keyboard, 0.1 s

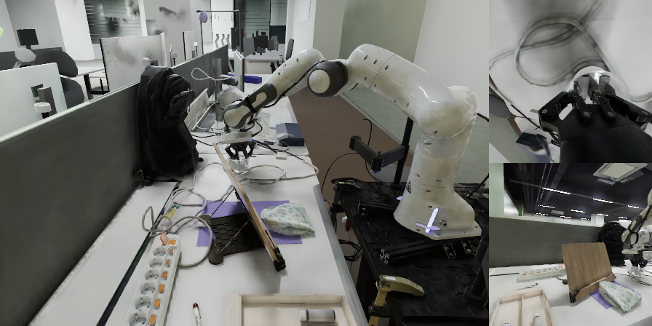R -6 562 1308, 18 98 8, -98 17 11, 31. Camera 604, 0 40 92, 100 0 0

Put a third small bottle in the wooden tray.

> x1
